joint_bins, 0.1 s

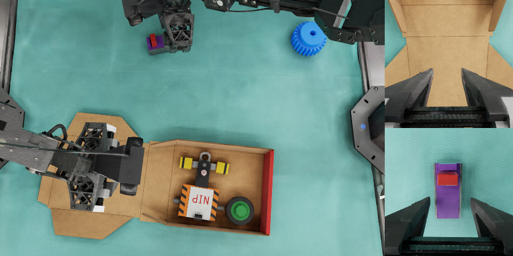R joints -28 42 -21 12 57 -44, 229 52 42, -5 26 -96, 98 21 1, 51. L joints -20 -8 40 6 40 -17, -99 146 112, -4 -31 -95, -99 11 1, 36. Camera -160 13 786, 22 -2 -98, -1 -100 2

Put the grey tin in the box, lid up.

128 128 128 128 128 128 199 128 128 128 128 128 128 139
